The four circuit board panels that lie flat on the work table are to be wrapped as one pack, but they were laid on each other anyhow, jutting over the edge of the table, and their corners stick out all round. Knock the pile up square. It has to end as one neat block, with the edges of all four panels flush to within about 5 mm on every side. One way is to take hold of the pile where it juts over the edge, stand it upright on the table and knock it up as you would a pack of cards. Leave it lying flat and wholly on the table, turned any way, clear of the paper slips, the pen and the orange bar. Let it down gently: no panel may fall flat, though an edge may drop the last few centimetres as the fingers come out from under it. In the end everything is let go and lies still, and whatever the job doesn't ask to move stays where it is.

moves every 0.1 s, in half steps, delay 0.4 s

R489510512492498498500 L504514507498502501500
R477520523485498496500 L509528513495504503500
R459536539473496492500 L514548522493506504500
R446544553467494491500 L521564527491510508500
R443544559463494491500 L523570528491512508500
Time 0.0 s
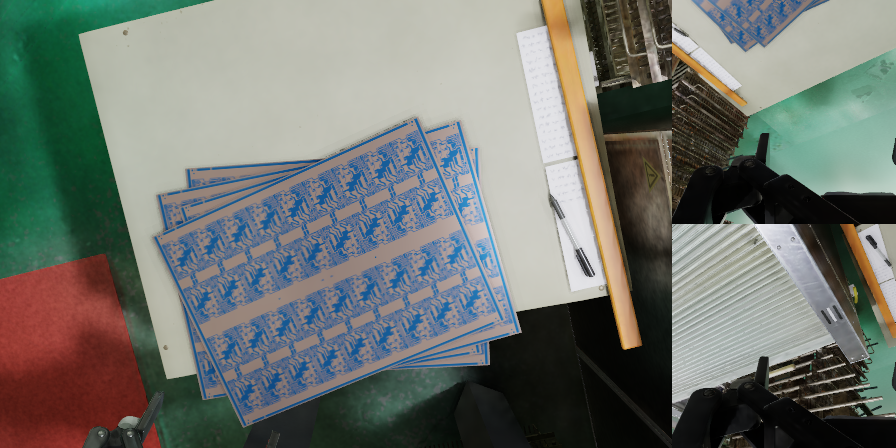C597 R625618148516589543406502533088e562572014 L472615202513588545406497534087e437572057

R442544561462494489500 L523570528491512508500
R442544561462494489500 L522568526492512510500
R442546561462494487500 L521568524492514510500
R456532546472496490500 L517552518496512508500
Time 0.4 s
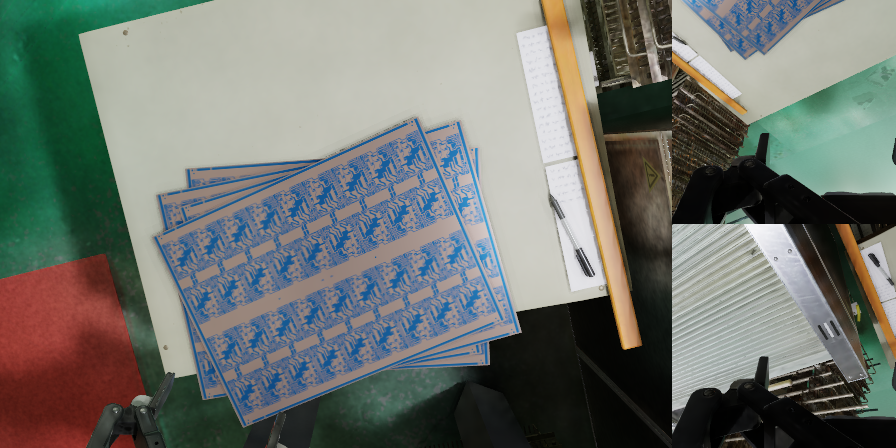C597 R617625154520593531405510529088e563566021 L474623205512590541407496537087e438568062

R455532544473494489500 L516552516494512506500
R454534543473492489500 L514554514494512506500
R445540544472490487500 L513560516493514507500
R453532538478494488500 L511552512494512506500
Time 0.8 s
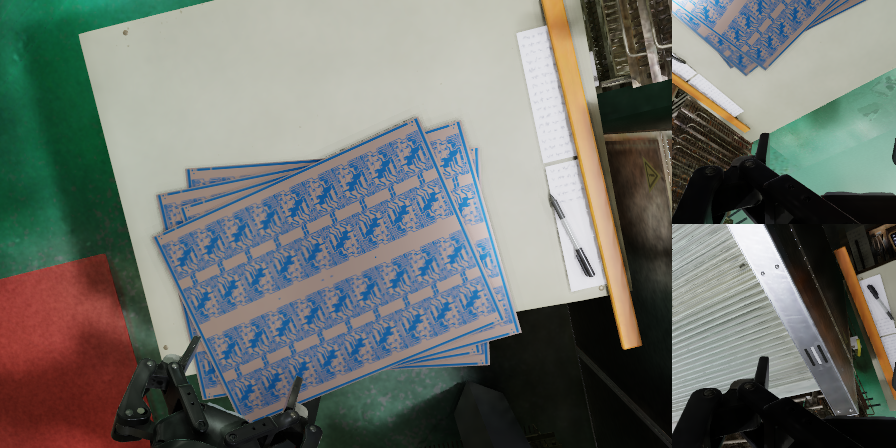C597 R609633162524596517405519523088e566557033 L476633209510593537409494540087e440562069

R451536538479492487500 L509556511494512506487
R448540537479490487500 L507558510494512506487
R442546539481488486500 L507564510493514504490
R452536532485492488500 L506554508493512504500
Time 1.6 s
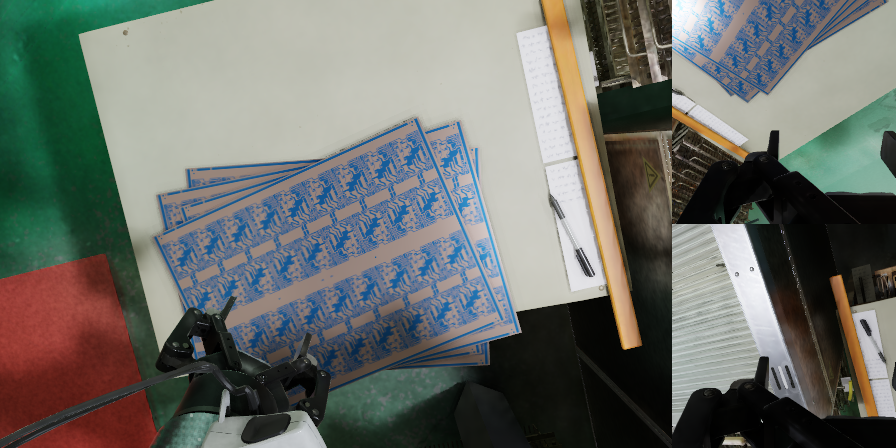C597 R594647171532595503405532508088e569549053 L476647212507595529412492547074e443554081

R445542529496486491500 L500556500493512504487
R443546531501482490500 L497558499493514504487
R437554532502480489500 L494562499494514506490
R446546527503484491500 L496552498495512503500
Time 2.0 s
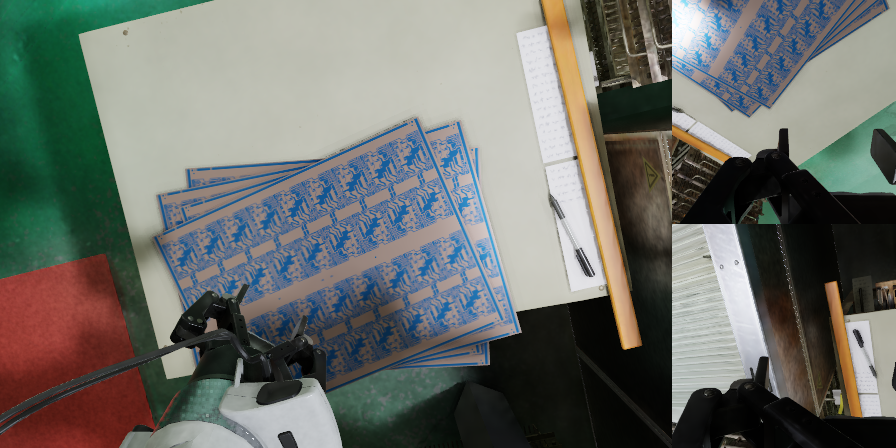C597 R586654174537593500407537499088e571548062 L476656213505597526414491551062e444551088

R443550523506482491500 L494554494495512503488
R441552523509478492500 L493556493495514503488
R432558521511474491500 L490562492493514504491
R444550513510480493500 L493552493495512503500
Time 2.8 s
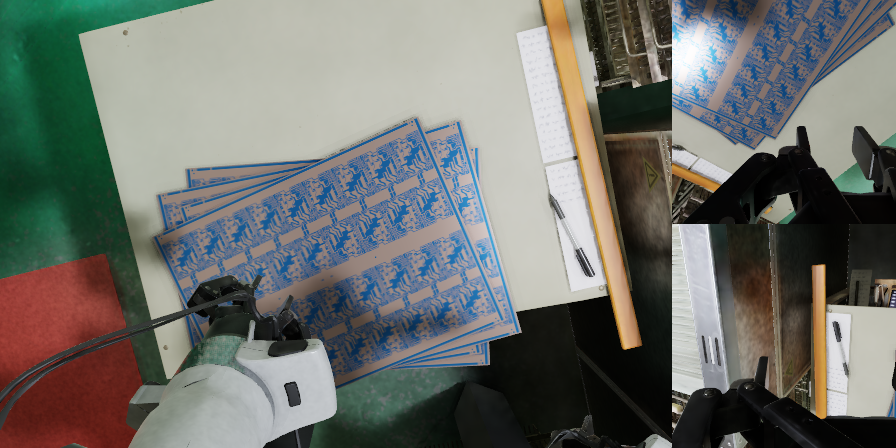C597 R569669179545589510413546482088e572547076 L472671212503598518419491558037e448548102

R428572490524466496500 L472576480492516506487
R436564490521470498500 L476568482493514504487
R436564487522468500500 L473570477493516504482
R435564486523466499500 L469574475493516504488
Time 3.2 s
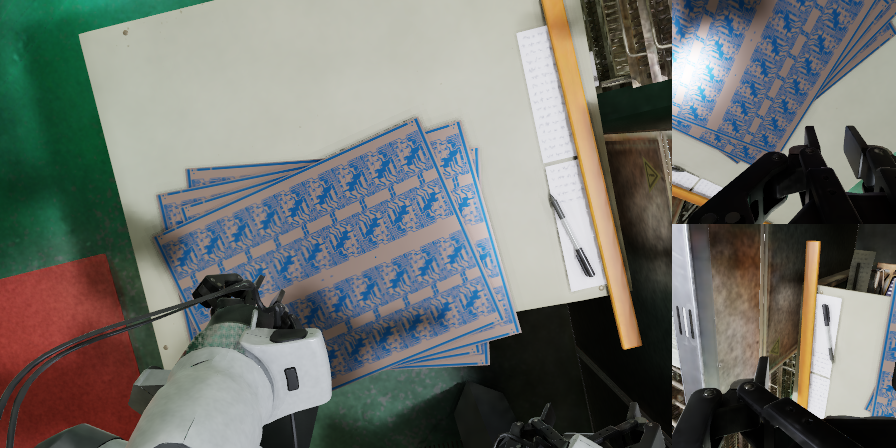C597 R560679179546585526419552473088e573548082 L469681210501599514423491563022e450547110

R443554487522470500500 L473562477494516506491
R440558482523470502500 L468566473494516506500
R440558482524466501500 L464570471494516506500
R452546486522474500500 L469556475495514503500
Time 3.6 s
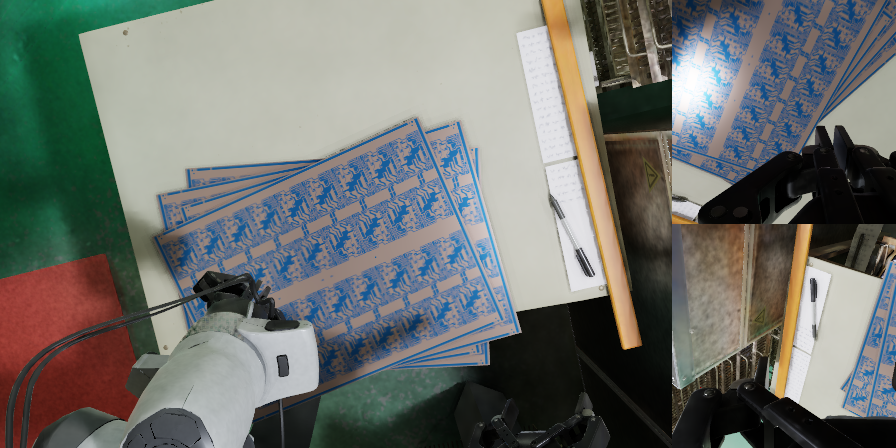C597 R553688178543581541425557466088e574549088 L465690208499599511426492567000e452547118

R452550482523472499500 L461562471493514504500
R450552483528468498500 L457564468493516504500
R458540487525472498500 L465552473495512503500
R455548480523470499500 L459558467495512503500
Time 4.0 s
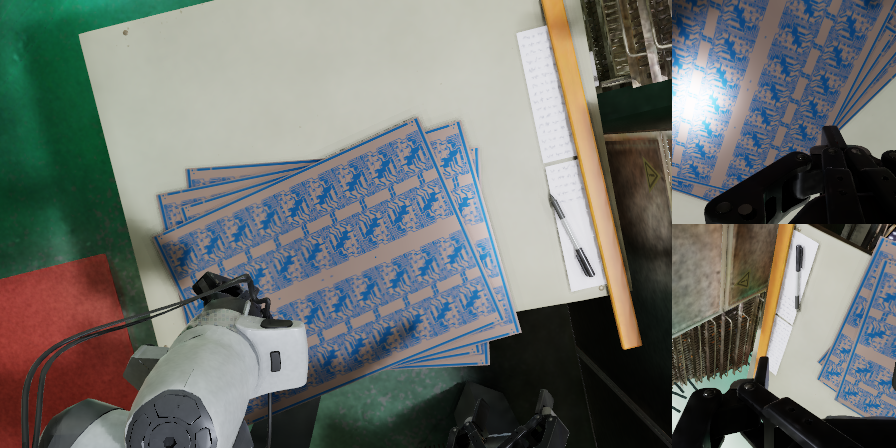C597 R544697174534576555431560460088e576552097 L460700204497600508430492571000e454547127

R452550479525468498500 L455562465493514504500
R461540485523474499500 L462552468495512503500
R459548479523470499500 L457556464495512503500
R457554478525466498500 L454560461495512503500
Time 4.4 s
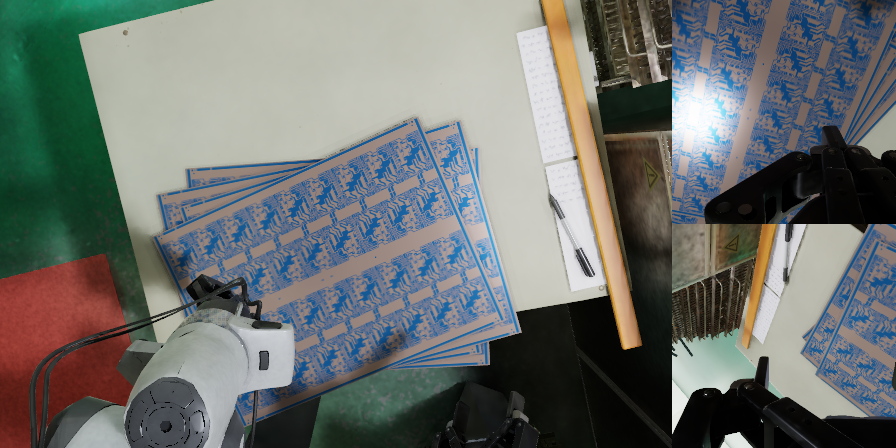C597 R538704171525569568438565457088e575556107 L455708201495600505435493575000e456549136

R464544483521472498500 L463548467495512503500
R464552476521468498500 L460554462494512502500
R460554476523464499500 L458558458494514502500
R468542481521470498500 L465548466494512502500
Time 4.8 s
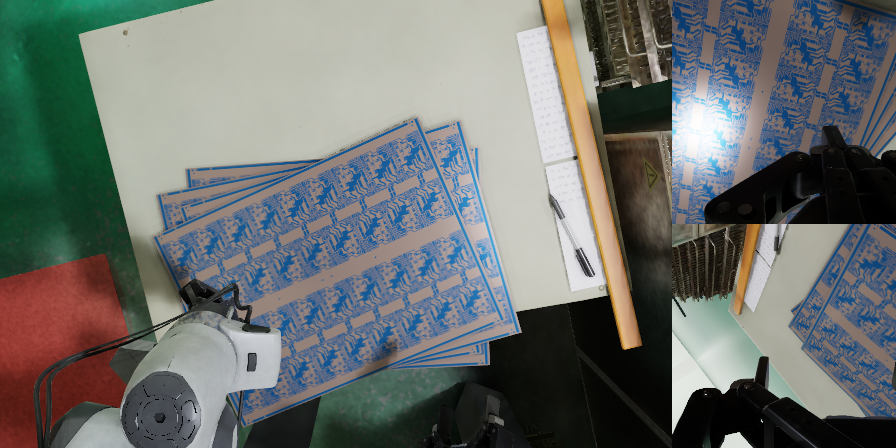C597 R532711168513559580447572455088e572564118 L448717196493600502439494579000e458553146

R466550475521468496500 L460552462495514503500
R462552472523464494500 L461556459495516503500
R467540479519470497500 L466546467495514503500
R466548475518468495500 L457552461495514503500
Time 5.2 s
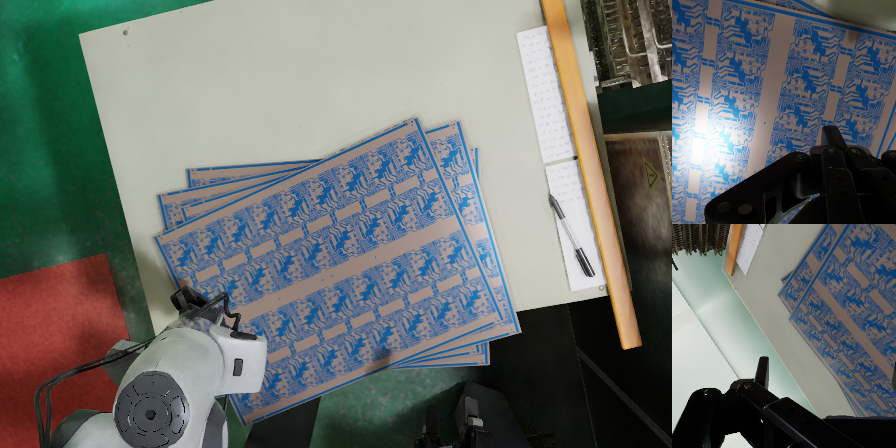C597 R527718164502552585455577454088e567572126 L442724191491600500442495581000e458557155

R462552475519464492500 L452556460493516504500
R467542483517468493500e416560501 L457546468495514503500
R465550480518466488500e404562490 L454552463495514503500
R459552479519462485500 L450556461495516503500
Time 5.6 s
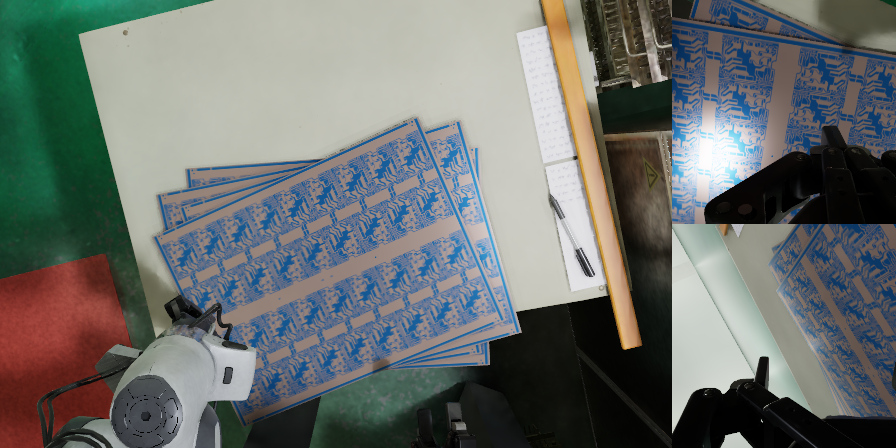C597 R523725160490545589465582454088e560583133 L437731185490599498446496584000e457564164

R460540483517466489500 L459546467495514503500
R466542484514468486500e409544465 L458548466495514503500
R473540489512472482500e415536458 L463544470495514503500
R473534492512472482500 L466540470495514503500
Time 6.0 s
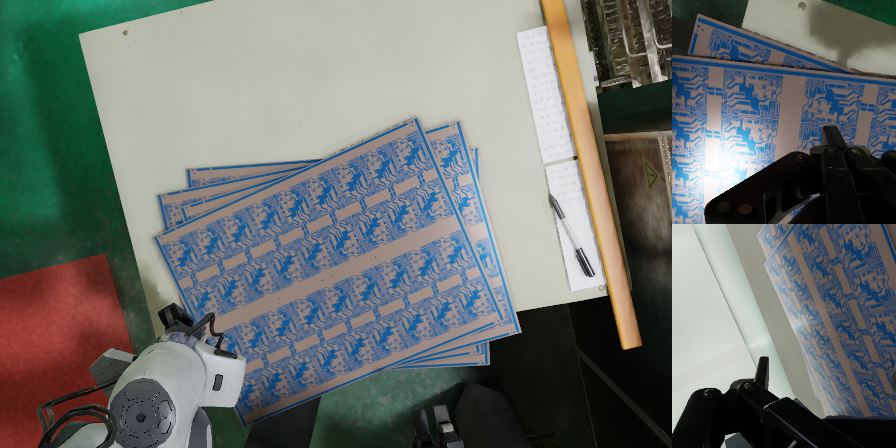C597 R520733156477540589477586455088e550592134 L431738180488599496451497587000e455571173

R471528493510474486500 L469536472496514501500
R475526495507476486500e435516450 L476528478496512501500
R482524498506480484500e440512449 L479522483497510499500
R483522497504482485500 L482516488498508501500
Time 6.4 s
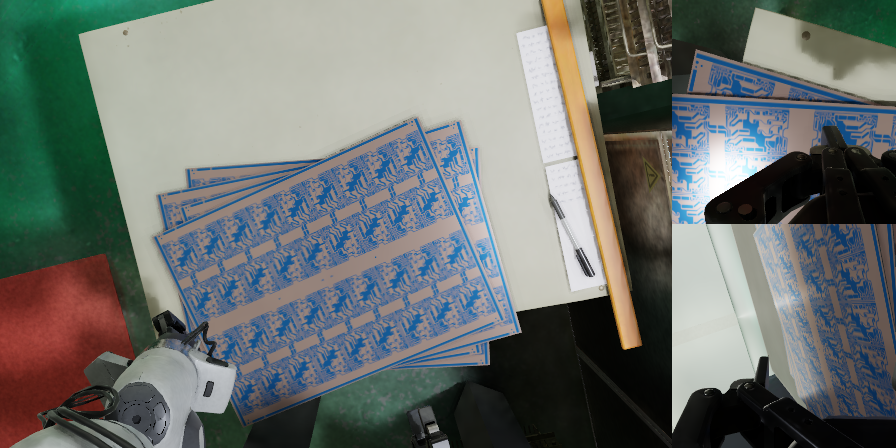C597 R516740152467538587491590457088e537599130 L425745174485599494456499590000e453581180

R481520496503484486500 L486512490500508500500
R486520497501488487500e453502452 L489510491498508501500
R490522499501490487500e454502449 L489510488497508499500
R490520499501490487500 L488508489497508499500
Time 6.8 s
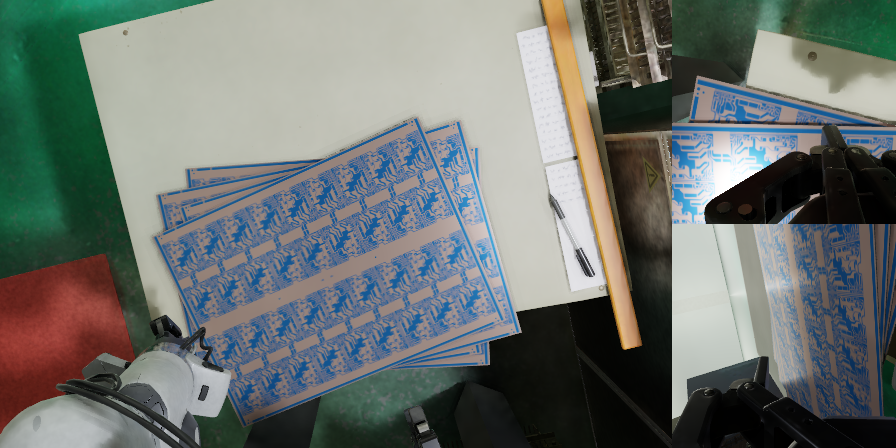C597 R514743151461538584501591460088e530602124 L422749172484599493458500591000e452586184

R490514499501492490500 L490504492500506500500
R494508502501496494500e472498461 L494502494
R499504506e478496471 L497500495
R500502507 L498498497
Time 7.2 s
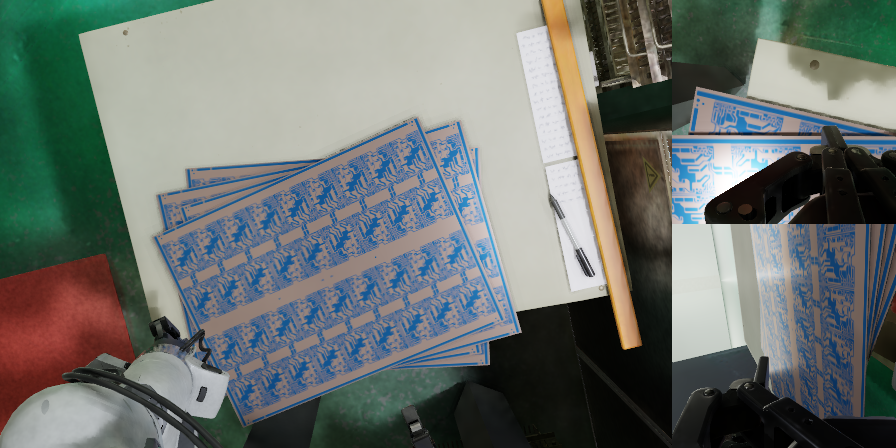C597 R513746150459539582508592460088e525603120 L421750171484598493460500591000e452589185

R499500506 L499496498
R501500504 L499496498
R501500504 L499496498
L499496498
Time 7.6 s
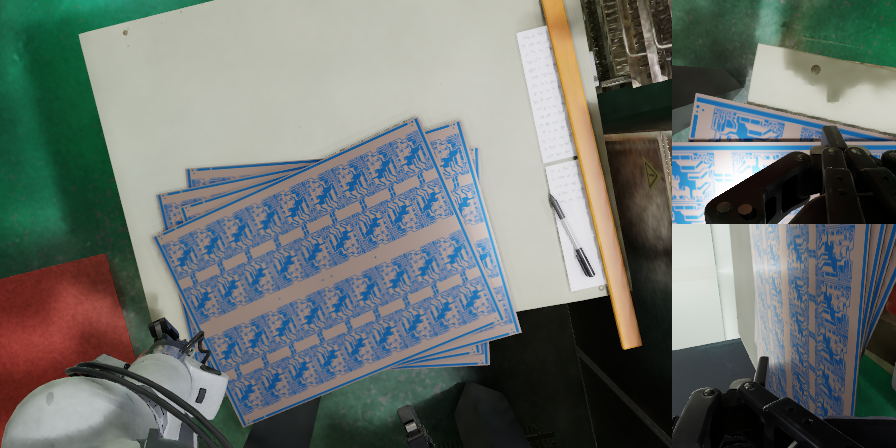C597 R512747150457539582511592462088e522603117 L420751170483598493460500592000e452590186

L499496498
hold
hold
hold
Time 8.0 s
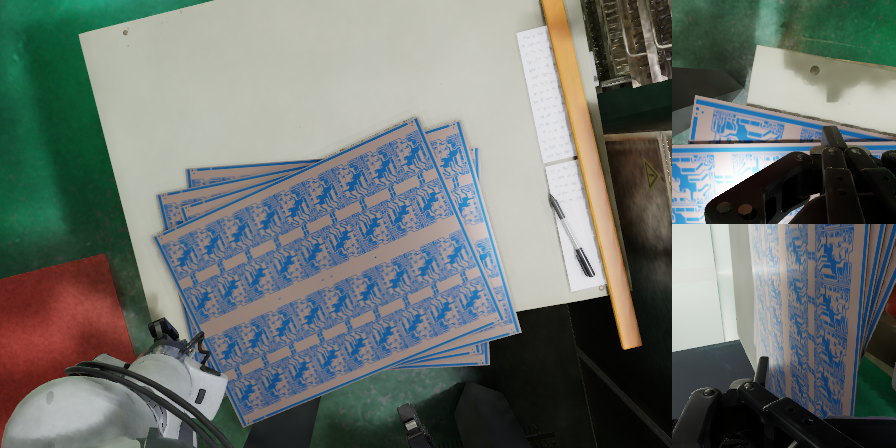C597 R512747151458540582511592461088e521603115 L420751170483598493461500592000e452590186

L503496501
L503496501
L503508498
L504520495
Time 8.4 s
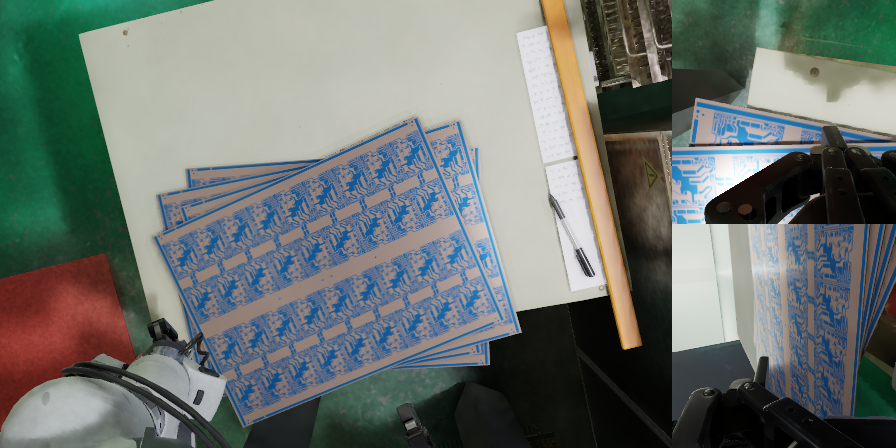C597 R512747151458540582511591461088e521603115 L420751170484598493462500592000e451591187

L506538491
L507554488
L507562488
L506564491497498499500
L504558495
L502552499
L501542502
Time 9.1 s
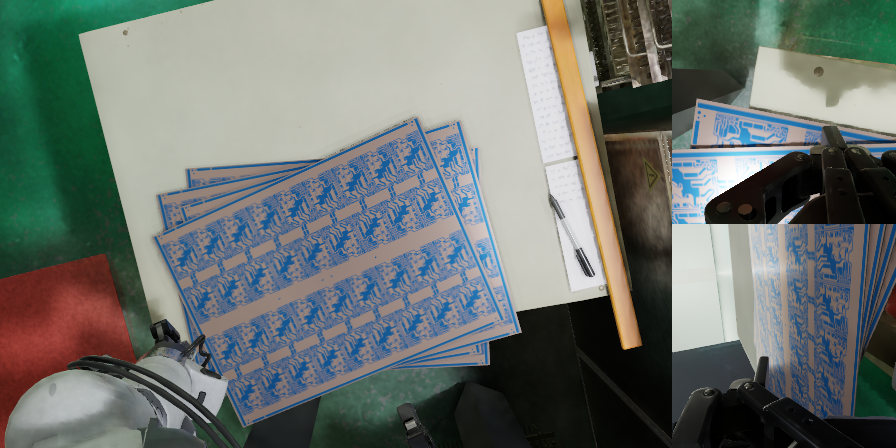C597 R512747151458540582510592461088e521603115 L421754169484599494463500593000e451594188

L503538501
L506532501501494502500
L508528502501494502500
L513524506501494502500e503524508
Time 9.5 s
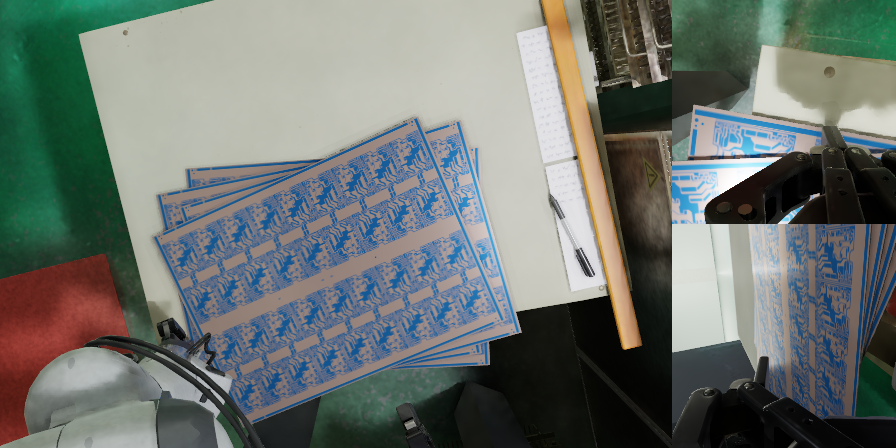C597 R512747151458540582510592461088e521603115 L421759168485599493464501593000e451600190

L519520507501494502500e507518507
L522518514
L518516519
L516514528498502501500
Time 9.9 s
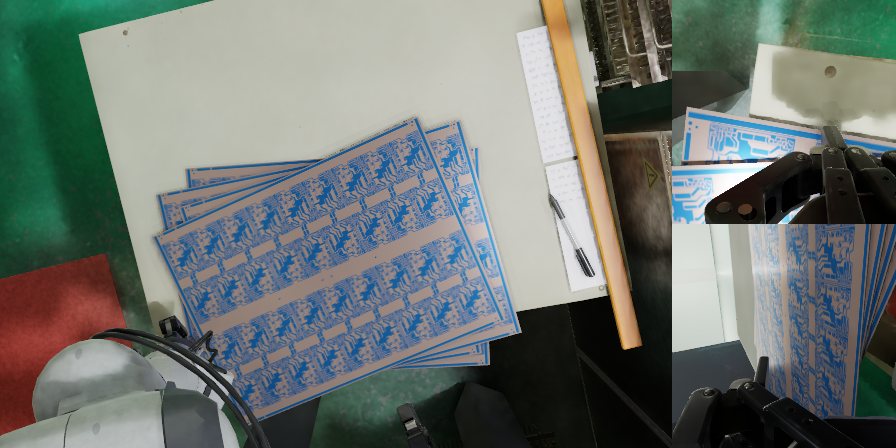C597 R512747151458540582511591461088e521603115 L421761168485599493464501593000e451603191

L520514537
L524514551498504501500
L529514562500506500500
L534514573501506502500
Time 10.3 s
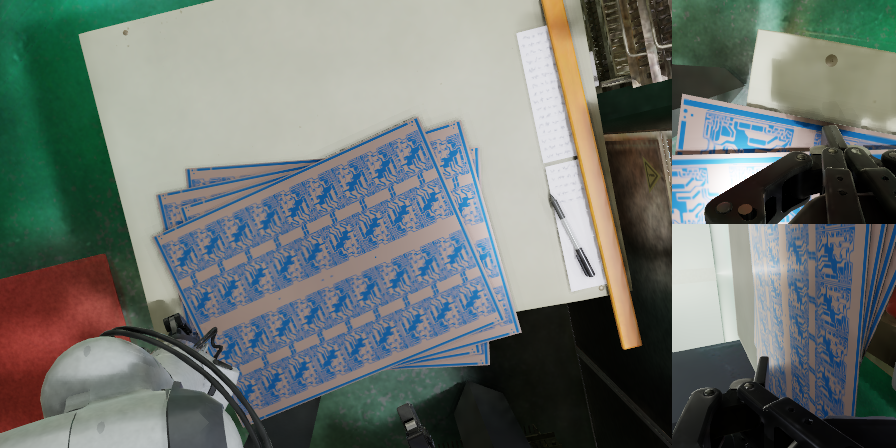C597 R512747151458540582511591461088e521603115 L422762169484599493463501593000e451602191

L538516578503508501500
L541518579503508501500
L538518568500506500500
L500500500500500500500
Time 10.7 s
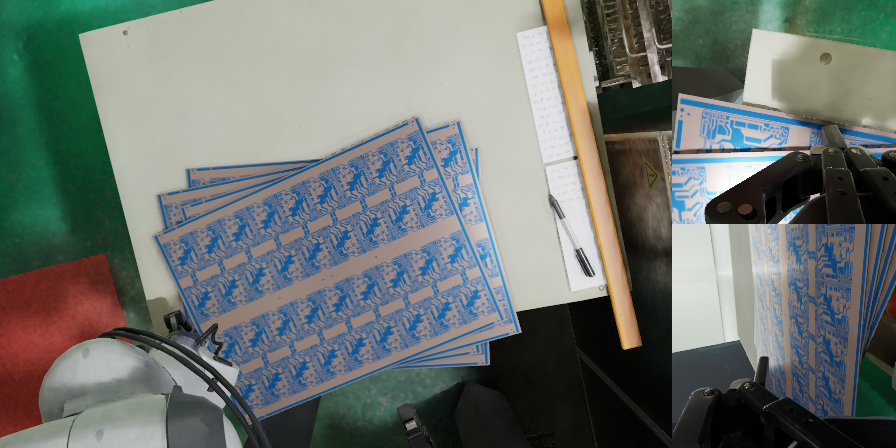C597 R512747151459540582510591461088e521603115 L423761173484598493465501594000e452601191

L500500500
L498500489
L499502491
L503502493
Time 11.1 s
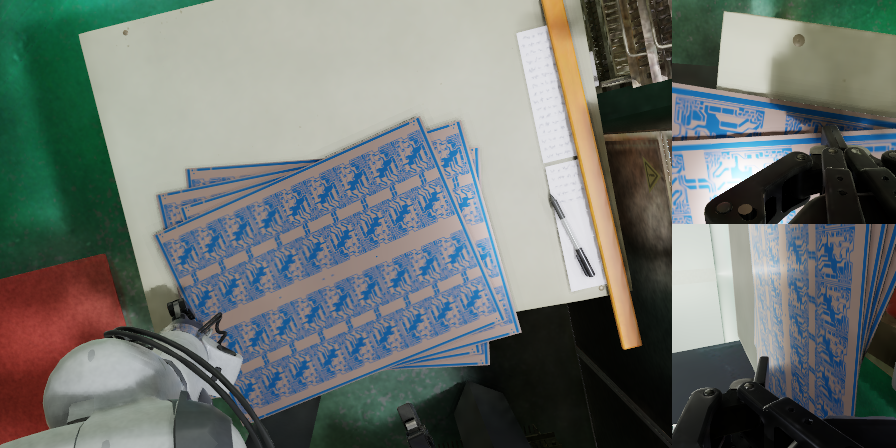C597 R512747151459540582510591461088e521603115 L424761177484599494466500594000e453600190

L503502493
L503502493
L503508493
L503514493
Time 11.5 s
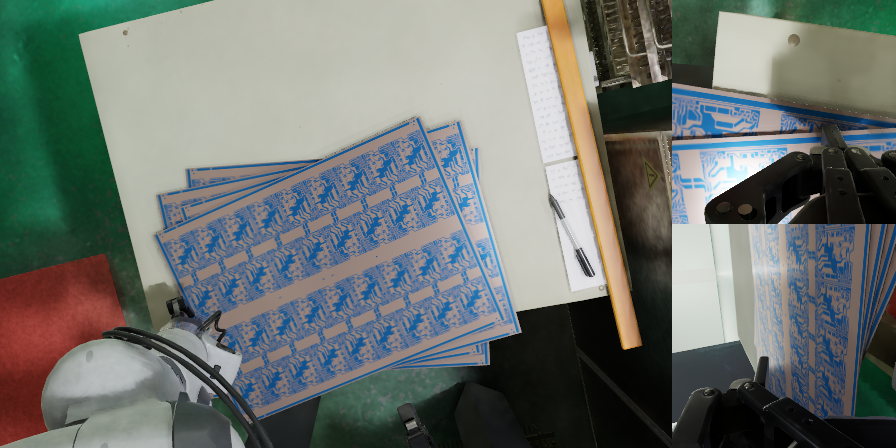C597 R512747151459540582510591461088e521603115 L424761176484599494466500594000e453600190

L502518496
L502522496
L503524501
L502526503
L500526507
L499526510
L498526516
L498526518
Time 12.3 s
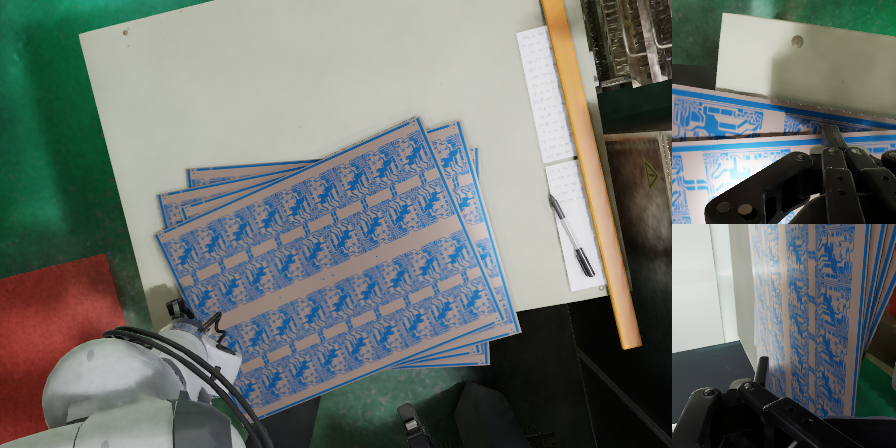C597 R512747151459540582511591461088e521603115 L424761176484599494466500594000e453599190

L496526522
L496526527
L496526527
L496526527
L496526527
L496526527
L496526527
L496526527
L496526527
L496526527
L496526527
L496526527
L496526527
L496526527
L496526527
L488506529
L482486534499500503500
L459468554498500508500
L440448564494498513500
L433450573491498516500
L435458579489498517500
L455472569491500516500
L459494568491500516500
L457512569491500516500
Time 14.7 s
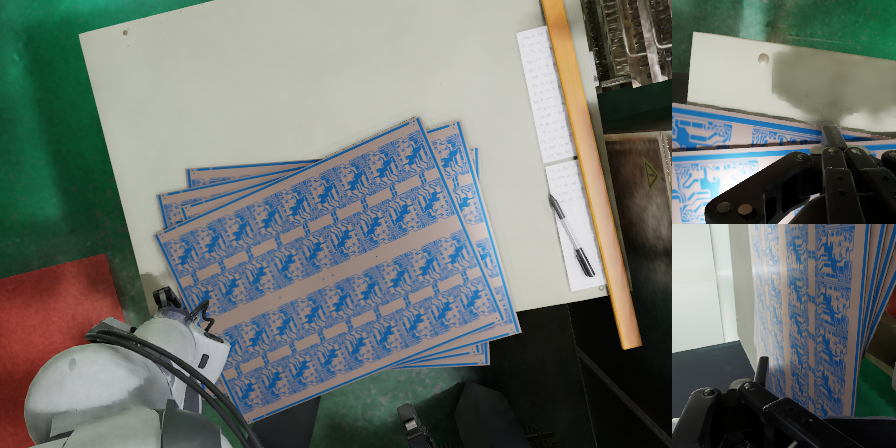C597 R512747151459540582511591461088e521603115 L414756185479598493465499594000e453594188

L462520562491498516500
L467538558492498513500
L473554549493498512500
L483558536496498508500
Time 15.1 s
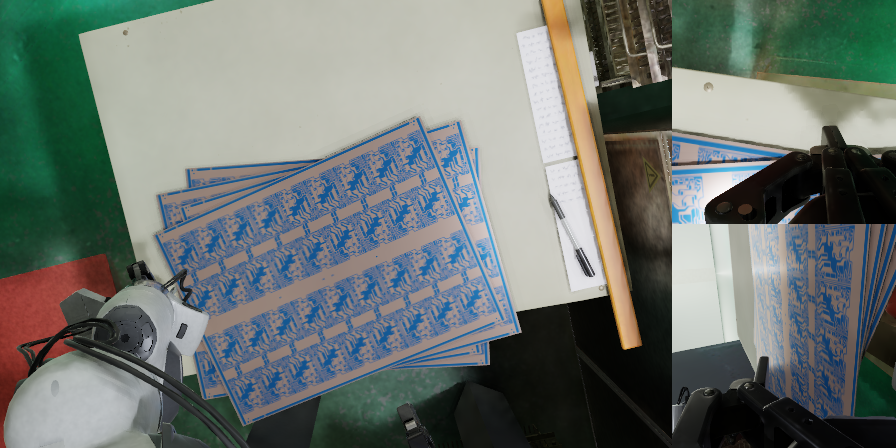C597 R512747151458540582511591461088e521603115 L408753194474596491466499594000e455591187

L491558523497496507500
L502550513496496505500
L507544510498494504500
L515534512498494504500
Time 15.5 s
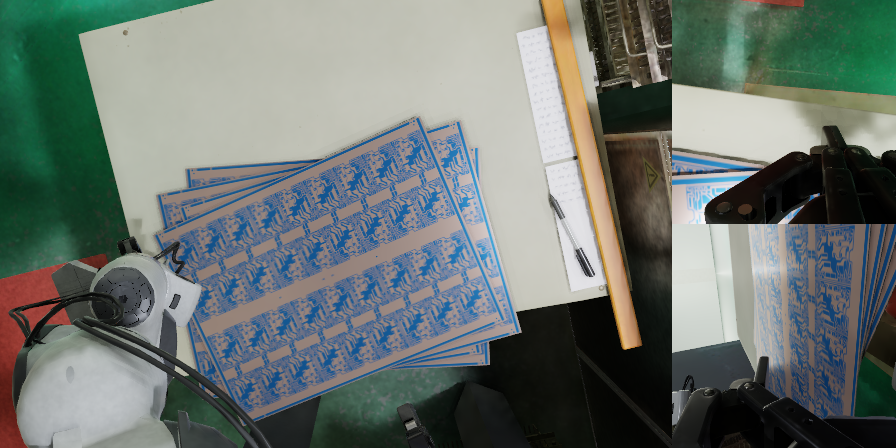C597 R512747151458540582511591461088e521603115 L403756201470595490466500594000e456594188

L519528511499494503500
L526522514498494501500
L530518516498494501500
L528516520497494502500
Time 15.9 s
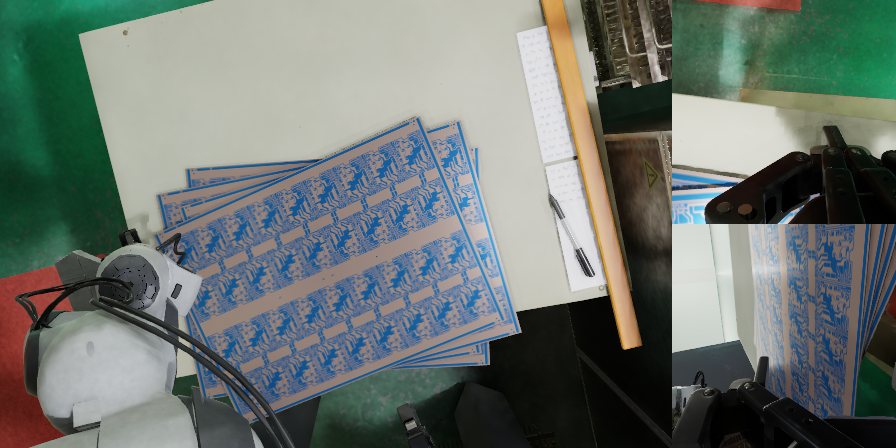C597 R512747151458540582511591461088e521603115 L402761203469594489467500594000e457599190

L527516523498496504500
L525514527
L523514528
L522514529497498502500
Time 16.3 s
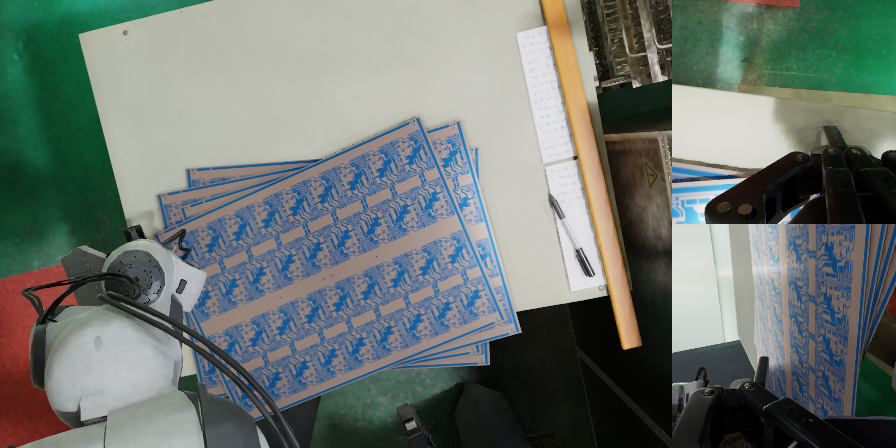C597 R512747151458540582511591461088e521603115 L404762204469595489467500594000e458600191

L522516529
L525516534
L529516536498500501500
L531516539
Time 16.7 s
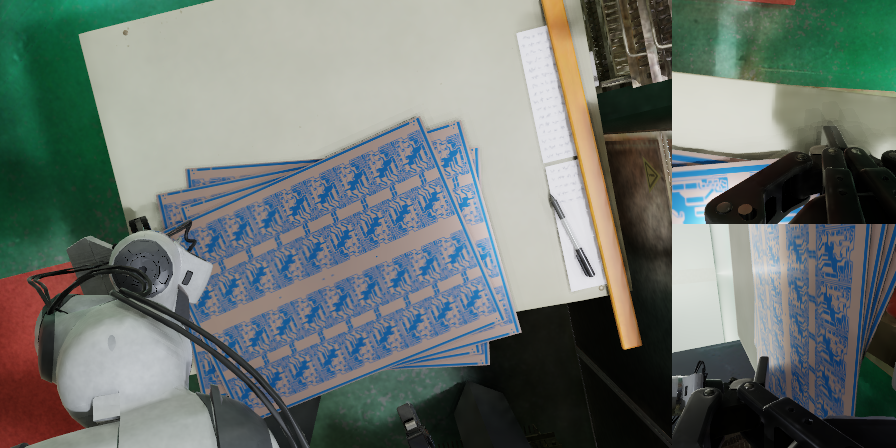C597 R512747151458540582511591461088e521603115 L406762208469594489468500595000e459600191

L534516540498502501500
L537518540
L537518540
L537516533
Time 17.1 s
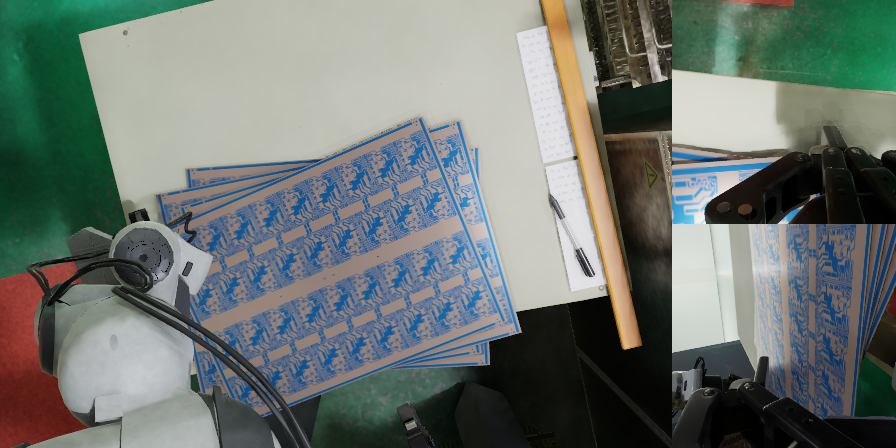C597 R512747151458540582511591461088e521603115 L406761211468594489468500595000e460600190

L534516530
L519500521503500498500
L502482513504500495500
L479450509502500484500
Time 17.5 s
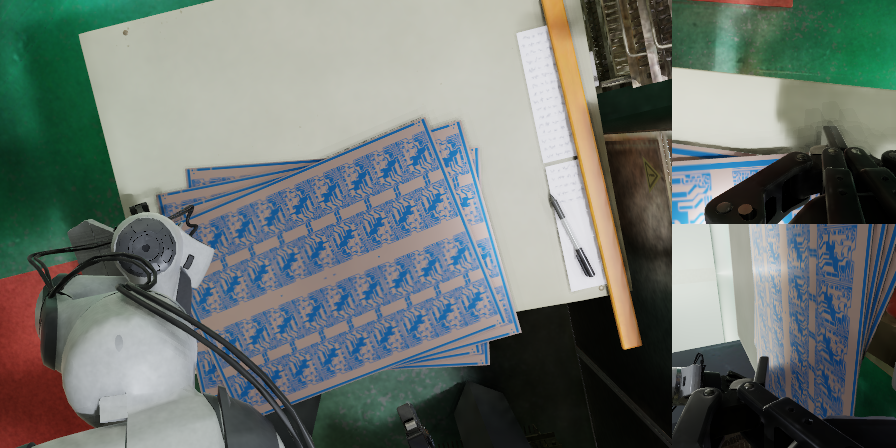C597 R512747151458540582511591461088e521603115 L406761213468594488469501595000e460600190

L459418503499498474500
L446394505494494463500
L437378511491492458500
L437372525487492456500
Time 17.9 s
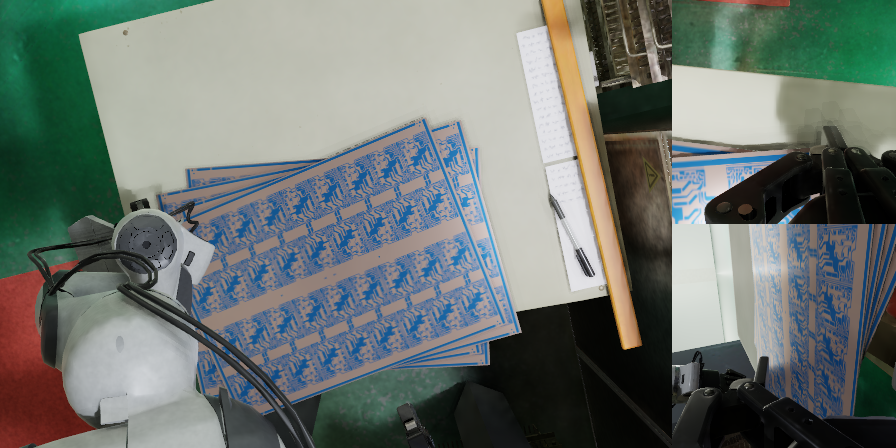C597 R512747151458540582511591461088e521603115 L404759215469595490470501595000e454595188

L439376538482494459500
L471416536487496470500
L504460531492498481500
L532498519495498489500
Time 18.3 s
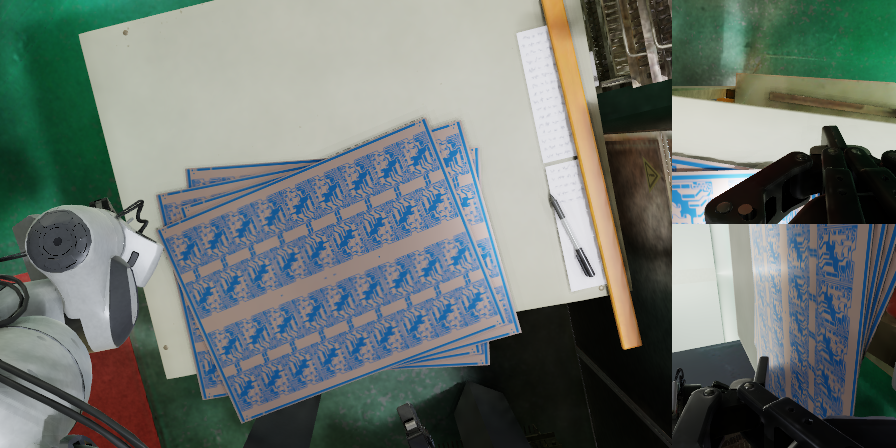C597 R512747151458540582511591461088e521603115 L393746215485598485467509594000e438585180

L544518512494498492500
L537520509496498493500
L529518507497498495500
L517514508
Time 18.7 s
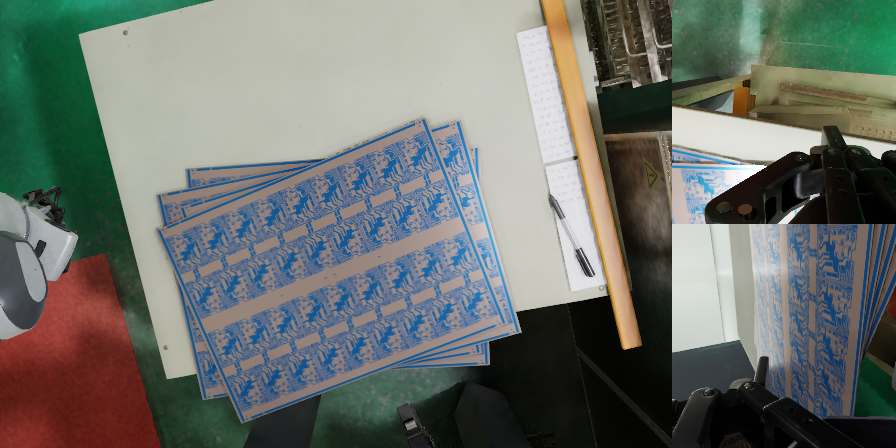C597 R512747151458540582511591461088e521603115 L386733219495598481468516593000e427577170

L509510506
L502504506
L498500504
L497498502
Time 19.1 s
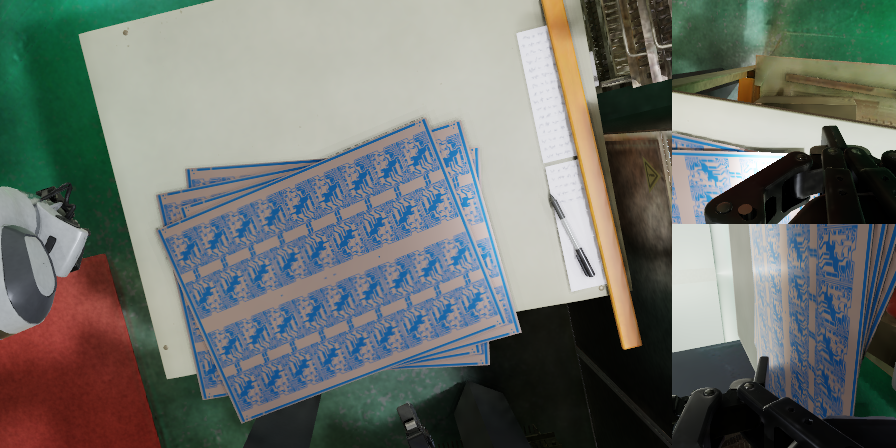C597 R512747151458540582511591461088e521603115 L390735219498598480468519593000e427578171

L497498499
hold
L498498497
hold
